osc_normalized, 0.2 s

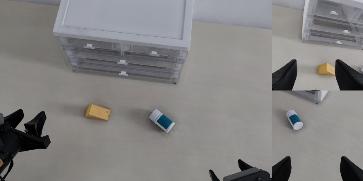R 205 -210 175, 69 30 -66, 43 -90 4, 65. L 254 248 239, 83 -15 -54, -3 -97 22, 50. Camera 99 -13 882, 36 5 -93, 14 -99 0

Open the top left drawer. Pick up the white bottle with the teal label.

[0.052, 0.058, -0.044, -0.061, 0.087, 0.063, -0.31, 0.116, -0.052, -0.006, 0.048, 0.069, -0.023, -0.02]
